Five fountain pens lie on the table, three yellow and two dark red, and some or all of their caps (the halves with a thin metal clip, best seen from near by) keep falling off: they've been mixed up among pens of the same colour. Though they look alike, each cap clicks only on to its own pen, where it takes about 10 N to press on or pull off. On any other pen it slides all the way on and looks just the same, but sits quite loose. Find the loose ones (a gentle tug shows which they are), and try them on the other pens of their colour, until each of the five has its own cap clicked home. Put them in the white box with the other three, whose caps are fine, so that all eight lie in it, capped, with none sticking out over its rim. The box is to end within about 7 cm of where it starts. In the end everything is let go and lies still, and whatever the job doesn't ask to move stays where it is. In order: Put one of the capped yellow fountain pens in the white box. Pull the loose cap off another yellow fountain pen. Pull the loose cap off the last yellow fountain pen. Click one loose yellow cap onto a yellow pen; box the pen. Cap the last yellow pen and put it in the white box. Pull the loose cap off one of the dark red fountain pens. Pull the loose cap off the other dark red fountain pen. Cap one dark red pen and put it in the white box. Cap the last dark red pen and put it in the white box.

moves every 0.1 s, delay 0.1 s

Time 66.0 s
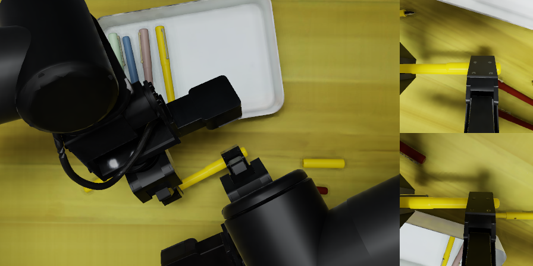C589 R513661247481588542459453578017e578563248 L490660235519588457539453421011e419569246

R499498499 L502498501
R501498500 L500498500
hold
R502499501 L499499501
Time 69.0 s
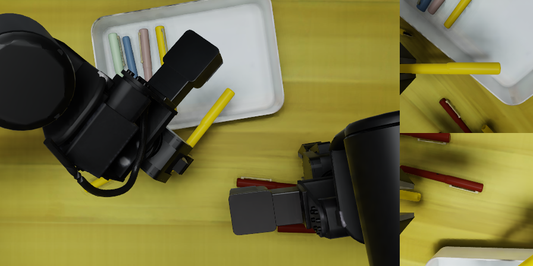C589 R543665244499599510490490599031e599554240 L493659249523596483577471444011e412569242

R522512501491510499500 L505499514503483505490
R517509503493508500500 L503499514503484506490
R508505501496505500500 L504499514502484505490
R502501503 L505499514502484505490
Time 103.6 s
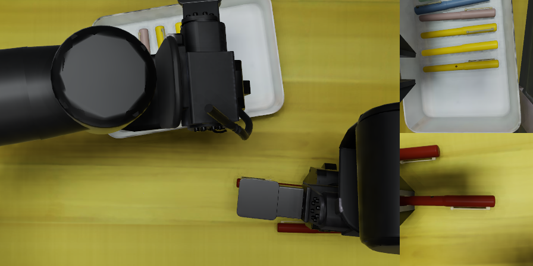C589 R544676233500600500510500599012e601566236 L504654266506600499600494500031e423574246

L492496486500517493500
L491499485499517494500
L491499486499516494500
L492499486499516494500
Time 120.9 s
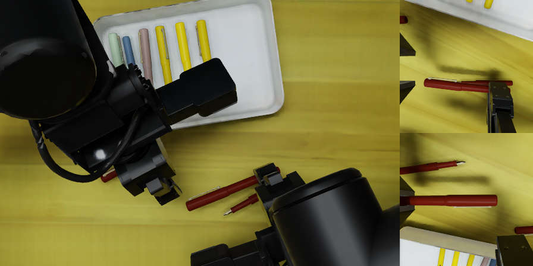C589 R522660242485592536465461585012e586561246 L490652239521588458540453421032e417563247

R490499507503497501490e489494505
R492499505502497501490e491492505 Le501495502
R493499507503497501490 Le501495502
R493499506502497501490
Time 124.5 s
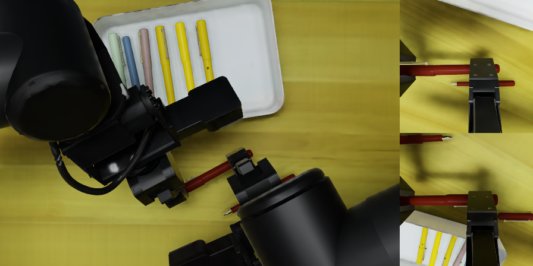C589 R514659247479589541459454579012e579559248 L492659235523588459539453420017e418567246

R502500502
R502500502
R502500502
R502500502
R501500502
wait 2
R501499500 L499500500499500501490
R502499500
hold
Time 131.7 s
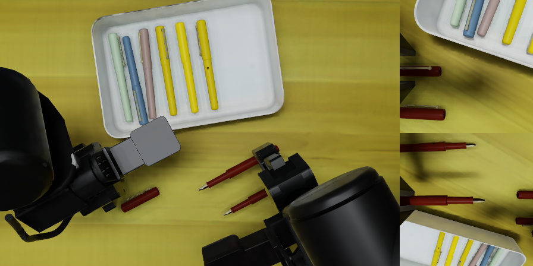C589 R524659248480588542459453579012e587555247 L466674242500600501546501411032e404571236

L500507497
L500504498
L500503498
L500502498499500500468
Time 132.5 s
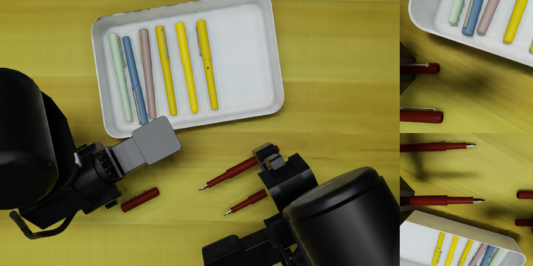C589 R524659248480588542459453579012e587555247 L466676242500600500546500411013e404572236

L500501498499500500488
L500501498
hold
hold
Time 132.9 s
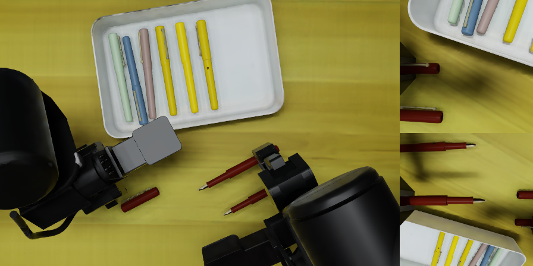C589 R524659248480588542459453579012e586555247 L466676242500600500546500411013e404571237

hold
R493500500 L500487498
R485500500 L500474498
R478498500 L506469497495500497490
R478498500 L513471492489500493490
R486499500 L515479490487500492490
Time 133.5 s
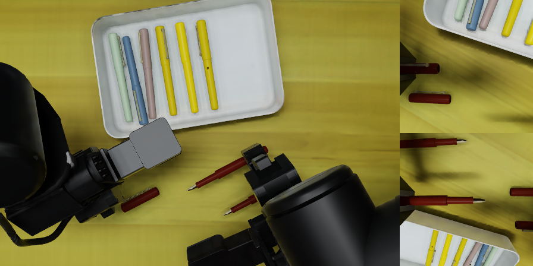C589 R519660248480589542459454579012e583557248 L468667238503600492545492411013e403569237

R494499501 L514486490487499492490
L514490489486499492490e501504499
R499499501 L514492490487500492490e502506499
L509495494492500495490
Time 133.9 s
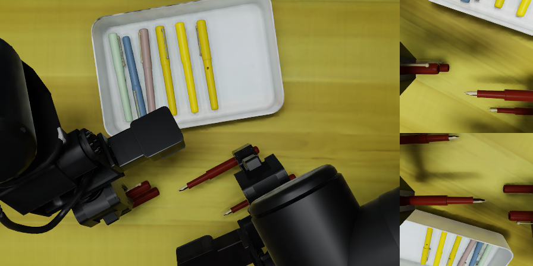C589 R517660248480589542459454579012e581558248 L474661231516594468543465417013e403567237

R498499501 L508496496494500497490
L510496495494500496490
L509497497495500497490
L507498500497500498490
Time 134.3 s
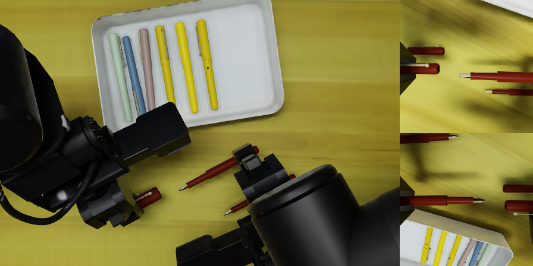C589 R517659248480589542459454579012e581558248 L477660229519590461542457420013e404568238

L507498503
L507499503
L507499503499500499490
L507499503
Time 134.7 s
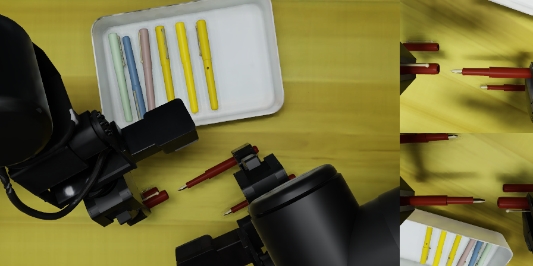C589 R516659248480589542459454579012e581558248 L480659229521589458541453421013e406569239

L507499504
L505499502
L502499502
hold
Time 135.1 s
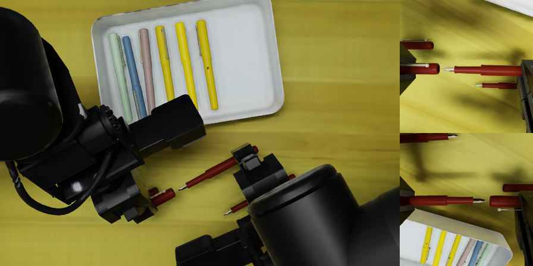C589 R516659248480589542459454579012e581558248 L481659230521588458541453422013e408569240

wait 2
L501501500501500497490
L501502499502500495490
L502502499502499497490
L505500501
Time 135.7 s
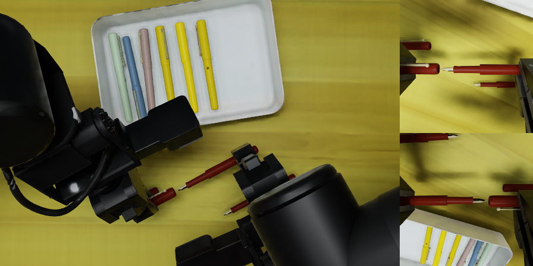C589 R516659248480589542459454579012e581558248 L482660230524588460539453421013e406570239

L507499503
L505499503
L504500503
L505500504
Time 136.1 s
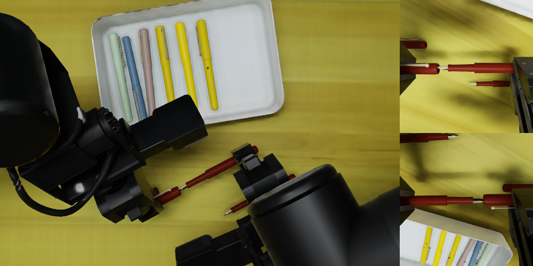C589 R516659248480589542459454579012e581558248 L484660231525588460539453421013e407570239

L506500504
L504499503
L502499502
hold
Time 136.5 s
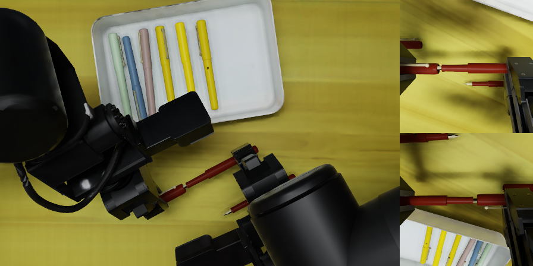C589 R516659248480589542459454579012e581558248 L485660231525588460539453421013e409570240

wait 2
L501500502
L502500503
L503500503
L503500502
L503501501
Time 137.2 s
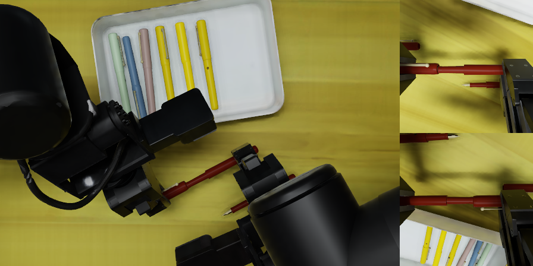C589 R516659248480589542459454579012e581558248 L486660232525588461539454421013e409570241

L503502500
L502501501
L500501503
L500498503
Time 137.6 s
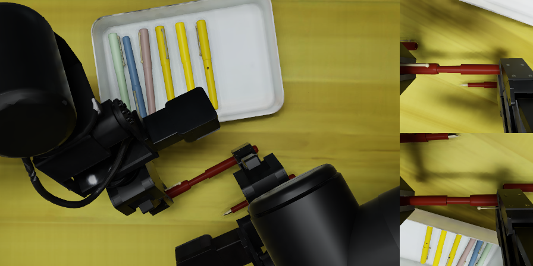C589 R516659248480589542459454579012e581558248 L487660233525588460539453421013e410570241

L500496502
L502497500
L503499498
L503502498
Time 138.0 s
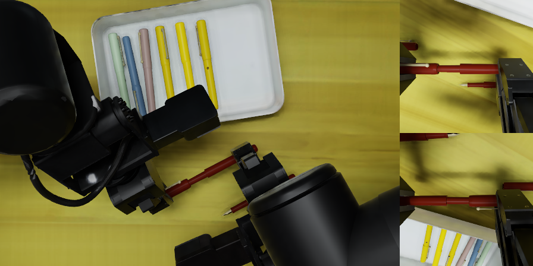C589 R516659249479588542459453578012e581558248 L487659233524589461540454421013e410570241

L502504498
L502502500
L502499502
L502499501
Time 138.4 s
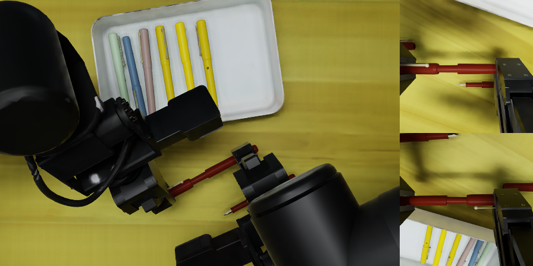C589 R516659248480589542459453579012e581558248 L488660233525588461539454421013e411571241

hold
hold
hold
L502500502
L504500503
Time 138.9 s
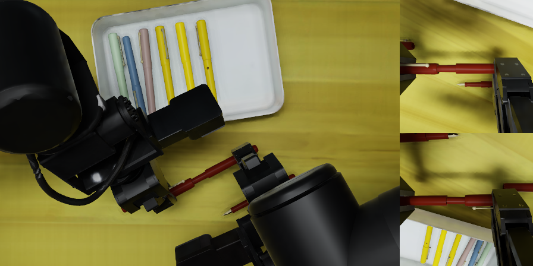C589 R516659248480589542459453579012e581558248 L489660233525588460539453421013e412571242

L506500503
L504500502
L504500502
L505500503
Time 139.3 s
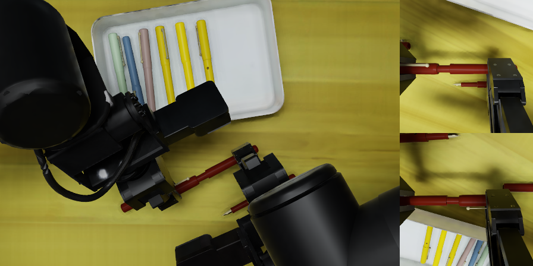C589 R516659248480589542459454579012e581558248 L490660234525588460539453421013e413571243

L506500504
L504500503
L504499503
L505499504
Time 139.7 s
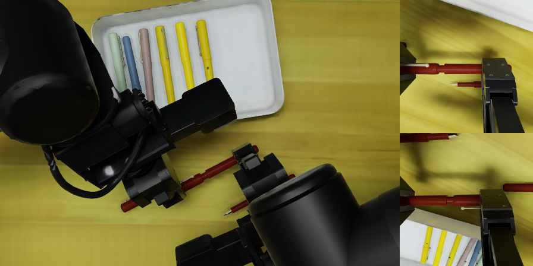C589 R517659248480589542459454579012e581558248 L492660235525588460539453421013e415571244

L507499504
L505500503
L503500502
L503499502
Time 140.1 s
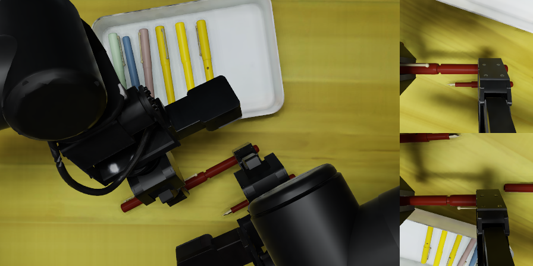C589 R517659248480589542459454579012e581558248 L493660235524588460539453421013e416571244

L503499502
L503499502
L502499502
L502499502
L502499502
R498500499 L504499503
R496500498 L506499504
R494500497 L506499504
R493500496 L507499504
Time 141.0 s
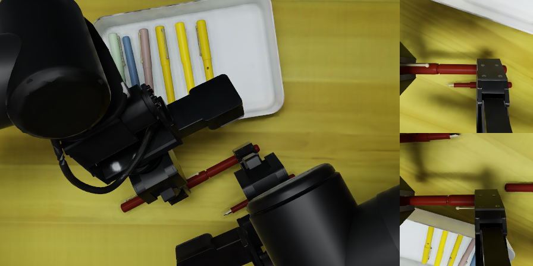C589 R516659248481589542459454579012e580558248 L494660236524588460539454421013e417571244

R494500496 L506499504
R492499495 L507498503
R492499495 L506498503
R492499496 L506498504
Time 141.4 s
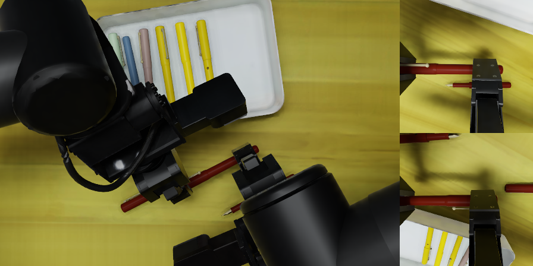C589 R517660248482589543459454579012e580559248 L494660236523588459539453421013e418571245

R492499496499498503490 L506498504
R492498496499498503490 L506498504
R493498495 L506498503
R493498495 L506498503
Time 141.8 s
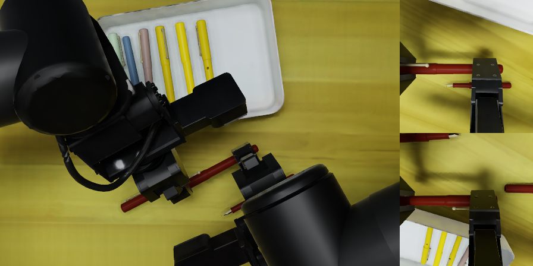C589 R517660248481589542458454578012e580559248 L494660236523588459540453421013e418571245

R492498495 L506498504
R492498496 L506498504
R495498497 L504498502
R497498498 L502498501
R498498499 L500498501
R500498500 L499499501
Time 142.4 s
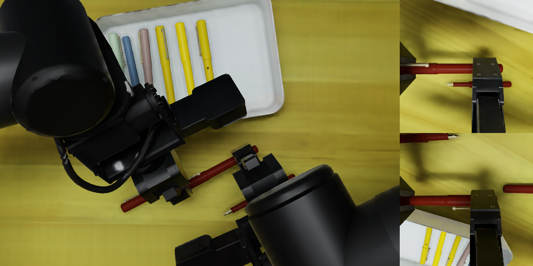C589 R516660248480589542459454578012e580558248 L494660236524588460539453421013e418571245

R502499501 L498499500
R503500501 L497500499
R503500501 L498500500
R503500501
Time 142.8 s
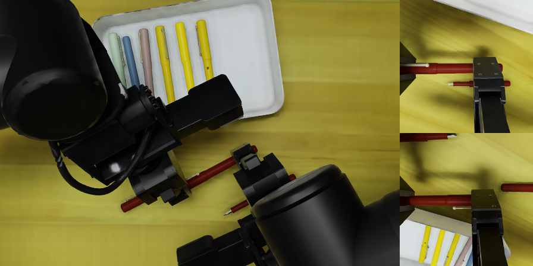C589 R516659248478588541459453578012e581557248 L494660236525588460539453421013e416571244

R503500501 L498501500
R503501501 L498501499
R503501501 L498501499
R503501501 L498501499
R503500501 L498501499
R502500500 L498501499
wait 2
R501501500500500499521 L499500500
R501501500500500499521
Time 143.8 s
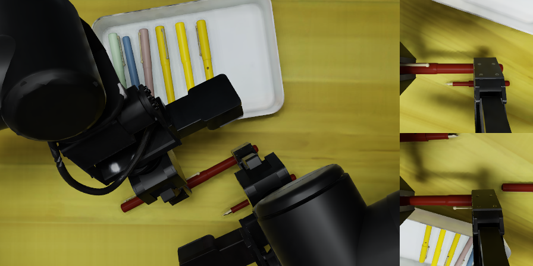C589 R517659248478588541459453578014e582557248 L493659236525588461539453421013e416571244

R501499500500500499517 L500500500
R499498499500500500505 L502500501
R508487498
R517476496
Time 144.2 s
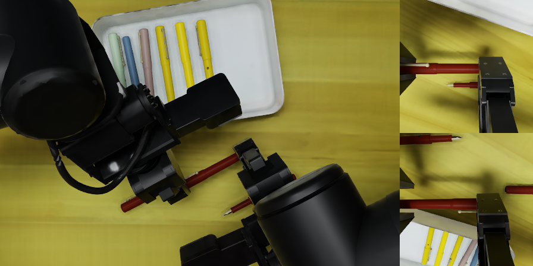C589 R519658248479589541459454579031e584555248 L493660236525588461539454421013e416571244

R527486494495500497500 L504499504501496501490
R532502490489500494500 L506499508502492501490
R526505494491500495500 L506499508502492501490
R525510494491501495500e512490495 L507499510503490502490
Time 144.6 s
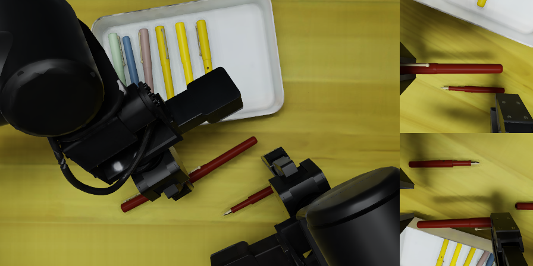C589 R530656244485594530456466583031e590547246 L494660238526590465547456423013e416571244

R526516492488501494500e510493496 L510499514504486503490
R522514494491501495500 L507499511503489502490
R521514496492500495500 L507499511503489502490
R525518492488500493500 L509499514504486503490
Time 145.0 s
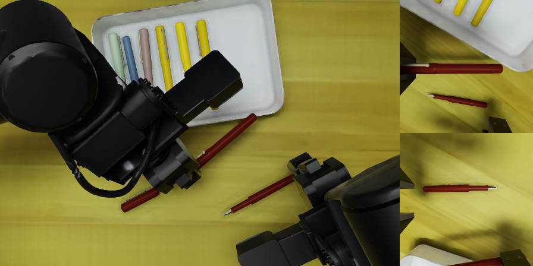C589 R539662239492599515455483588031e593544244 L498659243528593475561463430013e415572243

R522514496491500494500 L507499510503489503490
R517512498493500496500 L508499511502488504490
R518513495491500496500 L510499515503484505490
R512509498495500497500 L511500516503482505490e503512497
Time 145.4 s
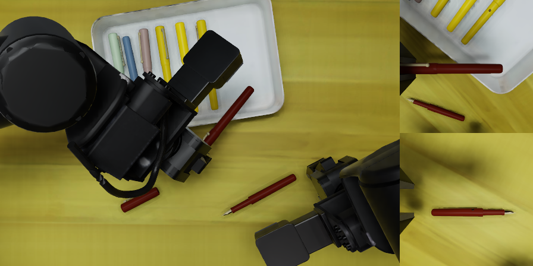C589 R548668236499600500455500589031e593543244 L501659250526596486577471443013e415573243

R504503502 L512499514503482505490e504513496
R498500501 L514498515502482505490
L514497515502483505490
L513498517502482506490
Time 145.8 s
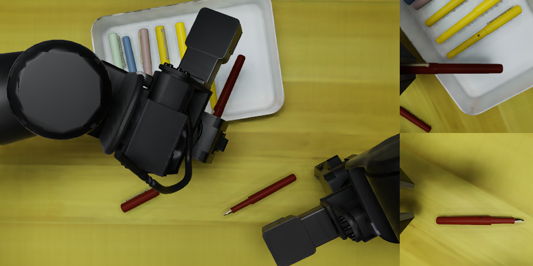C589 R549669236500600499455501589031e593543244 L505659257519598496591481464013e418577243

L513498516501482506490
L513498516501483506490
L512498515501484506490
L509499509500489503490
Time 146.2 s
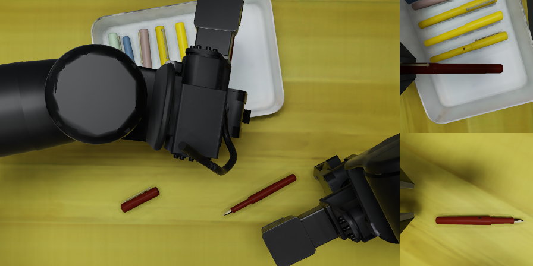C589 R549669236500600499455501589031e593543244 L508658263510599502598490486013e423579243

L508499507499491502490
L506499509499490504490
L508498508500491503490
L507499507500493502490
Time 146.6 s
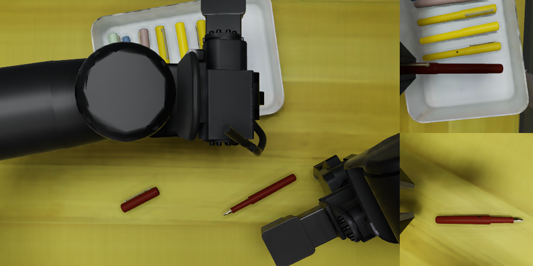C589 R549669236500600500454500589031e593543244 L511658267504600503600496501013e428581244

L505499503500496501490
L505499503500496501490e507491507
L504499504499495501490e509489508
L503498507500495502490
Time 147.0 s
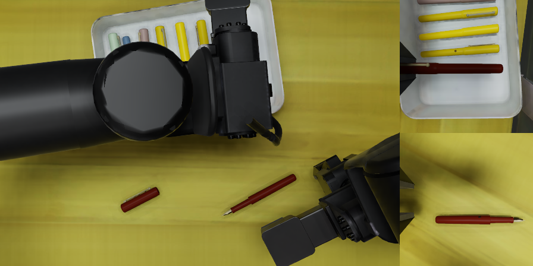C589 R549669236500600500454500589031e593543244 L513658268502600502600498508013e432580246

L503499507500494502490
L504499503500496502490
L503499501e505494504
L502499500e502494503
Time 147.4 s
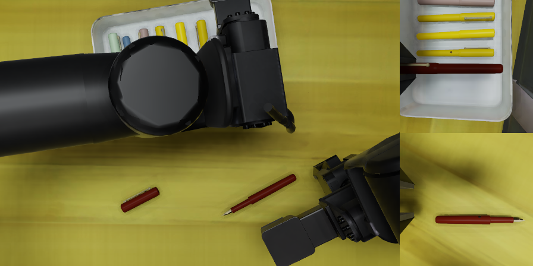C589 R549669236500600500454500589031e593543244 L513658270500600502599500514013e434578247

hold
hold
hold
L503511500500501500490
L504523501
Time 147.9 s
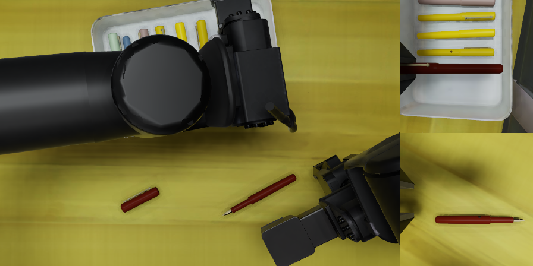C589 R549669236500600500454500589031e593543244 L514659270500600503599500514013e435578247

L502529499499502500490
L501528499
L500523500
L500520499
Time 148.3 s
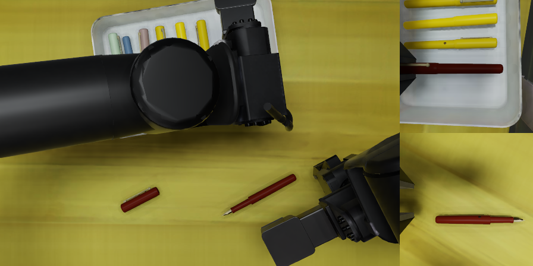C589 R549669236500600500454500589031e593543244 L515669271500600502599500512013e439581246

L499515499
L499511499
L500506499
L500504499
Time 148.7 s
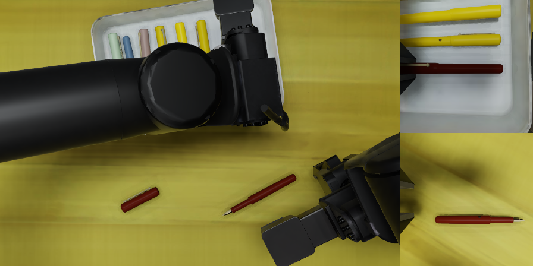C589 R549669236500600500454500589031e593543244 L515673271500600502599500512013e440583245

L500502499500500500515
L500502499500500500515
L500501499500500500513
hold
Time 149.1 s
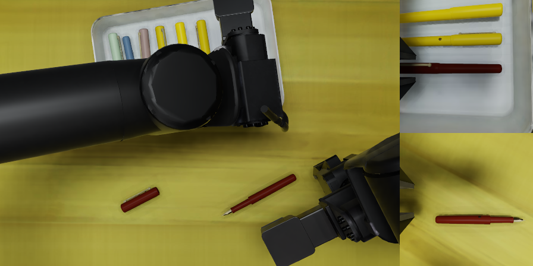C589 R549669236500600500454500589031e593543244 L515674270500600502599500512026e440583245

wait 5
L500499500
L500484500
L500469501
L501475504
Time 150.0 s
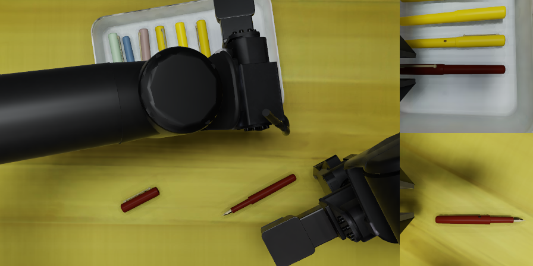C589 R549669236500600500454500589031e593543244 L515669269499600502599501512027e439582246

L498475501501502499500e489493502
L493470496500504500500
L494465497500505499500
L487477490500510499506
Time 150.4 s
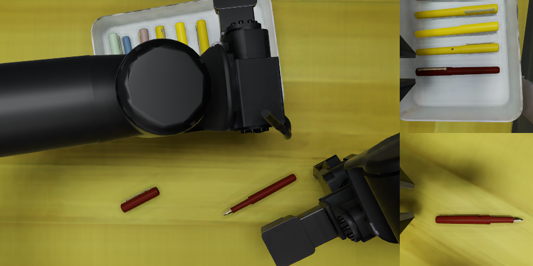C589 R549669236500600500454500589031e593543244 L513658268500600502600500507027e433578247

L479488483500516500506
L474500479500518501500
L474505479500518500500e478485498
R485500500 L473508478500518500500e480486498
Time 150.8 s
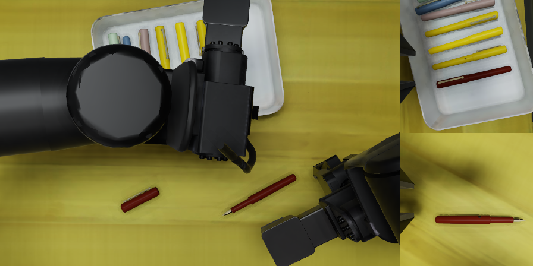C589 R549669236500600500454500589031e591544245 L504657260501600501598499482032e425574246

R470500500 L472507480500518501500
R475500499 L483504487500511501500
R476500499 L483504487500511501500
R472500499 L479506482500516500500
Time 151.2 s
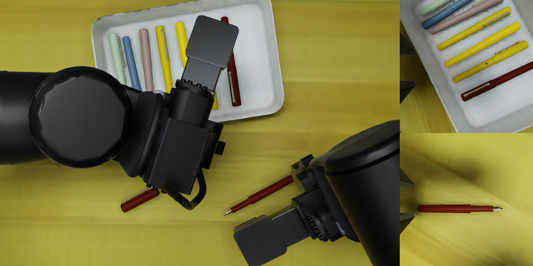C589 R540669237500600500454500589031e587546247 L497659254501600501593500465032e419570245

R477499500 L472508478500518501500
R492500499 L473507477500518501500
Re503504499 L474507477499518501500
L474508478499518500500
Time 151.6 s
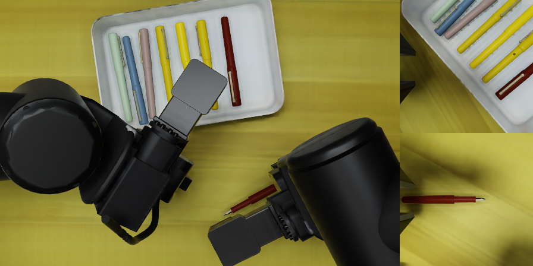C589 R533669237500600500454500589031e583549249 L485663244501600501579500439032e412569243

L473508478500518500500e483503488
L474507479500516501500e484504488
L486505485499510500500
L488504488499508500500
